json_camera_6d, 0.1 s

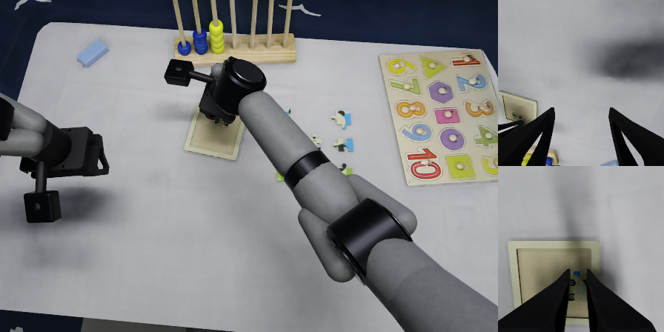R -74 -109 835, -33 29 90, 24 -89 38, 18. L -270 5 691, 18 34 92, -98 5 18, 60. Camera 777, -1 -33 -94
{"right": {"position": [-0.074, -0.109, 0.835], "rotation": [-0.911, -0.342, -0.228, 0.242, -0.894, 0.376], "gripper": 0.018}, "left": {"position": [-0.270, 0.005, 0.691], "rotation": [-0.017, 0.940, -0.340, -0.983, 0.046, 0.176], "gripper": 0.060}}

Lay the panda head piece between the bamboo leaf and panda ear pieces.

{"right": {"position": [-0.074, -0.109, 0.835], "rotation": [-0.911, -0.343, -0.228, 0.242, -0.894, 0.377], "gripper": 0.018}, "left": {"position": [-0.270, 0.005, 0.691], "rotation": [-0.017, 0.940, -0.340, -0.983, 0.046, 0.176], "gripper": 0.060}}
